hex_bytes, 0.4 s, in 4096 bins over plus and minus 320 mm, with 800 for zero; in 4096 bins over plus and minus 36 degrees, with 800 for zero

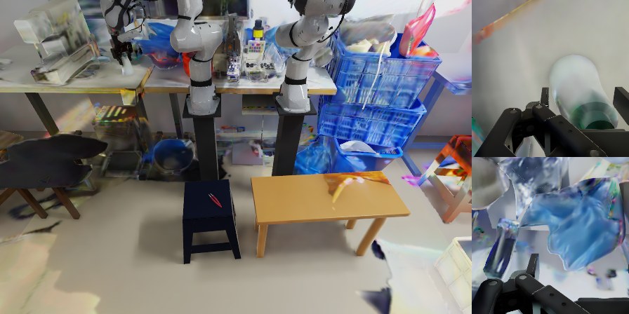R 356 366 1663, -2 88 47, -100 0 -5, 88. L -676 644 1581, 1 100 0, -46 0 -89, 70. Camera 750, 0 67 74, 100 0 0

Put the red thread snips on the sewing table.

8008008008008008000008008086DA80C7FC801200
